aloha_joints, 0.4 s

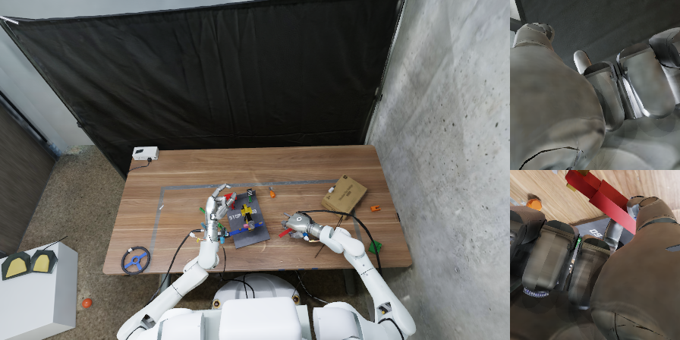R joints -68 -54 -3 -115 -41 28 22, 439 -155 92, 14 18 -97, -84 -50 -21, 12, tips -37 -153 228, -37 -173 230, -13 -144 130, 6 -146 130, 25 -150 123. L joints 61 48 31 -131 -29 -7 42, 513 86 365, 51 -83 25, 86 48 -16, 30, tips -37 143 235, -36 180 235, -12 143 138, 9 144 134, 28 149 125. Camera -86 2 1391, 56 -1 -83, -4 -100 -2
[1.066, 0.837, 0.532, -2.291, -0.499, -0.126, 0.740, 0.32, -0.037, 0.143, 0.235, -0.036, 0.180, 0.235, -0.012, 0.143, 0.138, 0.009, 0.144, 0.134, 0.028, 0.149, 0.125, -1.194, -0.938, -0.046, -2.004, -0.710, 0.481, 0.390, 0.12, -0.037, -0.153, 0.228, -0.037, -0.173, 0.230, -0.013, -0.144, 0.130, 0.006, -0.146, 0.130, 0.025, -0.150, 0.123]

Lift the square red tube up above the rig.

[1.062, 0.809, 0.544, -2.297, -0.485, -0.109, 0.738, 0.35, -0.037, 0.143, 0.235, -0.036, 0.180, 0.235, -0.012, 0.143, 0.138, 0.009, 0.144, 0.134, 0.028, 0.149, 0.125, -1.287, -0.827, 0.013, -2.102, -0.759, 0.375, 0.269, 0.00, -0.037, -0.153, 0.228, -0.037, -0.173, 0.230, -0.013, -0.144, 0.130, 0.006, -0.146, 0.130, 0.025, -0.150, 0.123]
